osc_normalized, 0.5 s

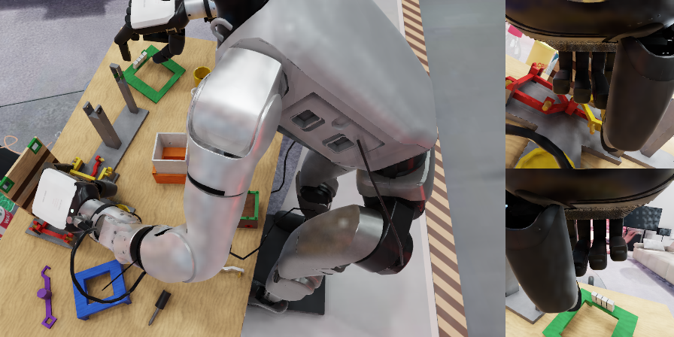R 291 -209 282, 30 14 -94, 89 32 34, 46, tips 6 83 207, -10 180 199, -14 79 131, -32 79 122, -51 87 115. L 338 70 218, 1 -84 -55, -95 16 -27, 57, tips -52 -77 190, -71 -188 184, -50 -79 119, -66 -78 108, -83 -83 96. Camera -54 359 879, 8 -48 -87, -99 -17 0

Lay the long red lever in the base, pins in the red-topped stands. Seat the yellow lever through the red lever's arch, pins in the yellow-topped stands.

[0.000, 0.000, 0.000, 0.000, 0.000, 0.000, 0.00, 0.000, 0.000, 0.000, 0.000, 0.000, 0.000, 0.000, 0.000, 0.000, 0.000, 0.000, 0.000, 0.000, 0.000, 0.000, 0.005, -0.005, -0.012, 0.079, 0.072, -0.011, 0.29, 0.000, 0.000, 0.000, 0.000, 0.000, 0.000, 0.000, 0.000, 0.000, 0.000, 0.000, 0.000, 0.000, 0.000, 0.000]
